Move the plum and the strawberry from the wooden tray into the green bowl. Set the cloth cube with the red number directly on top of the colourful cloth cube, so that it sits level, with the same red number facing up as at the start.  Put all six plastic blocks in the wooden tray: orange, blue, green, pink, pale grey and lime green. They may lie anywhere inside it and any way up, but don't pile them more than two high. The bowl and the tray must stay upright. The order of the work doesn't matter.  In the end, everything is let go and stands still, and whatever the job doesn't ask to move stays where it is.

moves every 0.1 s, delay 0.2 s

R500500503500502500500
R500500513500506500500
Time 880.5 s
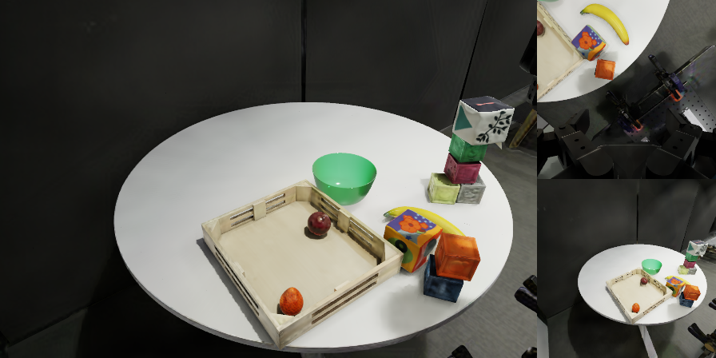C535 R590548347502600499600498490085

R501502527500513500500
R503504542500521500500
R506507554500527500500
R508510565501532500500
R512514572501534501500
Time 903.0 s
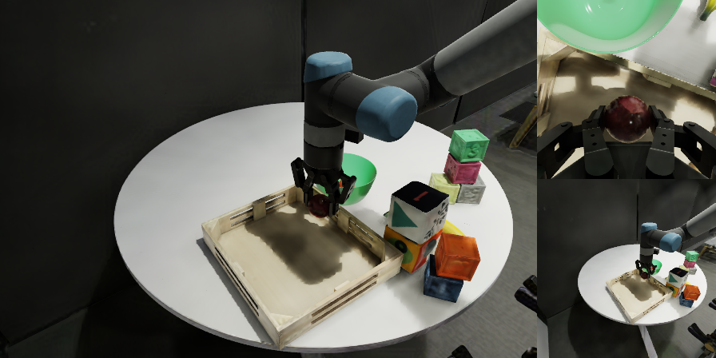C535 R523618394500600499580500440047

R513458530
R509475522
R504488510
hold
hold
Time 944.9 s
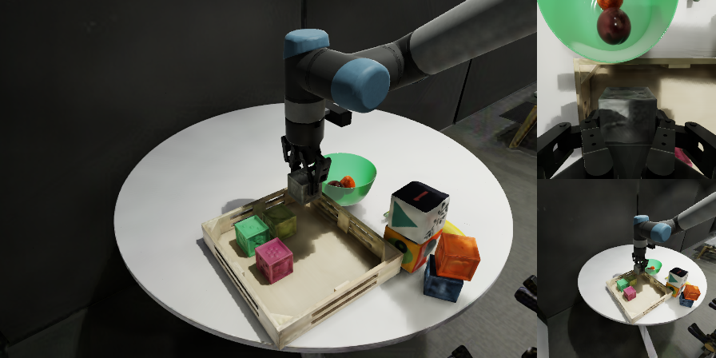C535 R515614403500600499554499416049

R500517500
R500517499
R500517500
R500517500
R500516500
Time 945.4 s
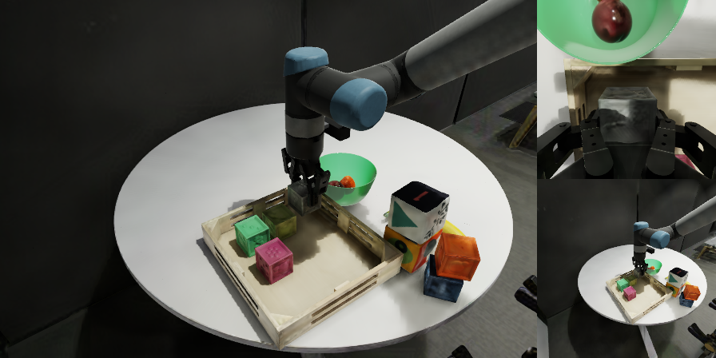C535 R515622403500600499554499416049

R500517499
R500516499
R500513499
R500508500
R500504500501500500517
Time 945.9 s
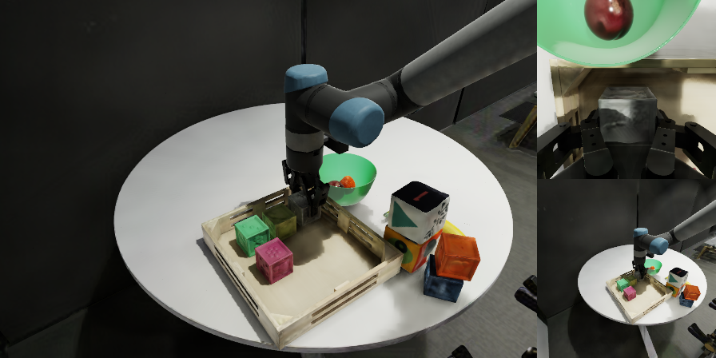C535 R515629403500600499554499416049

R500502500501500500517
R500500500500500500517
R499499499500500501514
R499485499
R500471500
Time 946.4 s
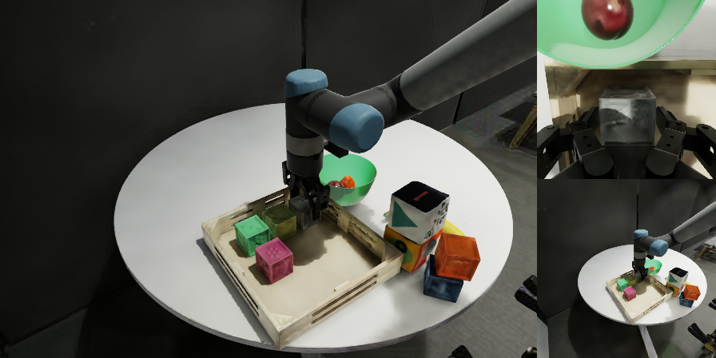C535 R515630403500600500554500416065

R506452500
R512443499
R526441496500500500506
R536447494500500500506
R528468495500500500506
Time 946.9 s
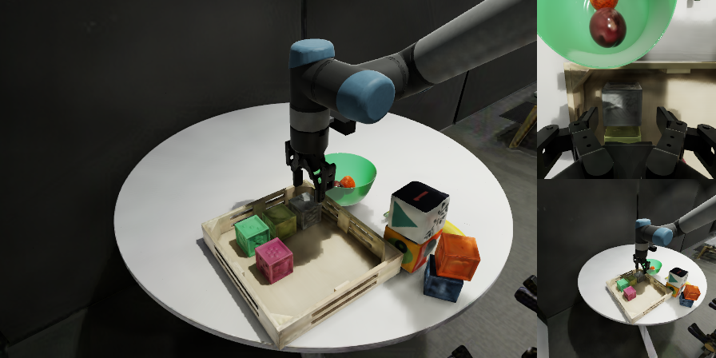C535 R518615402500600500554500416065

R512485499
R501497501
R500498500
R500498500
R500498500
R500498500
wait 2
R505497498500502500500
R517491491500507500500
R535484480500515500500
